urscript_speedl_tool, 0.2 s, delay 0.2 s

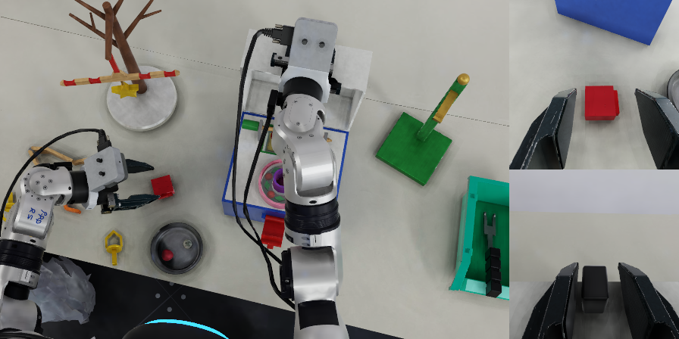R 79 701 414, 19 33 92, 98 0 -20, 29. L -166 893 269, 84 50 21, 25 -2 -97, 44. Camera 946, 0 95 31, 100 0 0

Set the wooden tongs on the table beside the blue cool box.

speedl(in_tool([0.047, 0.007, -0.134, 0.00, 0.03, 0.01]), a=5) # right
rq_move(162) # right
speedl(in_tool([-0.005, -0.059, -0.095, 0.40, 0.02, -0.26]), a=5) # left
rq_move(112) # left
